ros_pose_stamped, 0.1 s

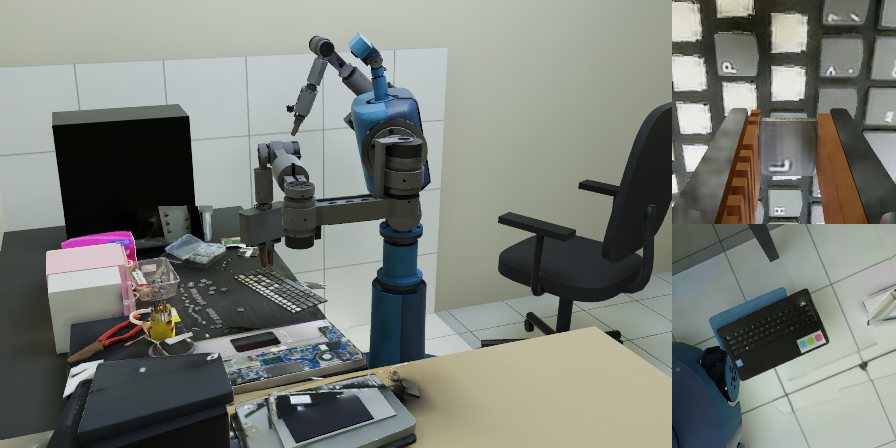R 324 -486 259, 36 7 -93, -6 -99 -9, 68. L 375 184 59, 0 0 -100, -77 -63 0, 13. Base. Camera 210 1979 819, -1 -94 -34, -100 1 0
right_pose: {position: {x: 0.3244, y: -0.4865, z: 0.2589}, orientation: {x: -0.981, y: 0.038, z: -0.184, w: 0.041}}
right_gripper: {position: 0.0680}
left_pose: {position: {x: 0.3745, y: 0.1842, z: 0.0588}, orientation: {x: -0.904, y: 0.428, z: 0.003, w: 0.001}}
left_gripper: {position: 0.0134}
base: {forward: 0.0000, left: 0.0000, turn_left: 0.000}

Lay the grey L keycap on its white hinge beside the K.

right_pose: {position: {x: 0.3244, y: -0.4864, z: 0.2589}, orientation: {x: -0.981, y: 0.038, z: -0.185, w: 0.041}}
left_pose: {position: {x: 0.3746, y: 0.1834, z: 0.0474}, orientation: {x: -0.904, y: 0.428, z: 0.002, w: 0.000}}
left_gripper: {position: 0.0090}
base: {forward: -0.0001, left: 0.0000, turn_left: 0.000}
